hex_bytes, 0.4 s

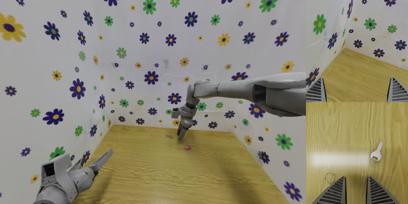R 183 539 581, -15 99 3, 5 -2 100, 40. L -240 425 334, 0 38 92, 95 -28 12, 119. Base. Camera 594, 0 44 90, 100 -1 0

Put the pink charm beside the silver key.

5675E97FD879696484A9980080080080080080001C800800800
